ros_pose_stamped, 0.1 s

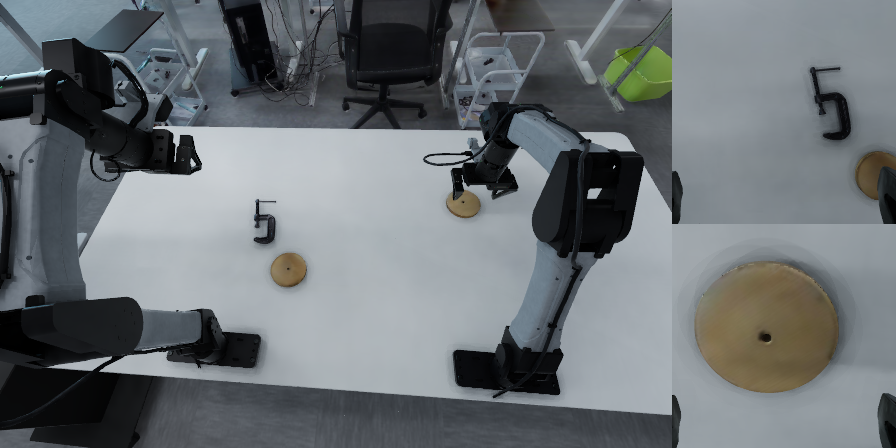R 412 -293 66, -1 1 -100, 7 -100 -1, 98. L 275 358 309, 45 1 -89, 1 -100 -1, 98. Camera -81 1 723, 50 8 -86, 8 -100 -4
right_pose: {position: {x: 0.4124, y: -0.2931, z: 0.0661}, orientation: {x: -0.999, y: -0.035, z: 0.006, w: 0.003}}
right_gripper: {position: 0.0982}
left_pose: {position: {x: 0.2755, y: 0.3583, z: 0.3091}, orientation: {x: -0.972, y: -0.004, z: -0.233, w: 0.006}}
left_gripper: {position: 0.0982}

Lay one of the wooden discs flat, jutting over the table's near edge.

right_pose: {position: {x: 0.4243, y: -0.2871, z: 0.0633}, orientation: {x: -0.999, y: -0.034, z: 0.003, w: 0.003}}
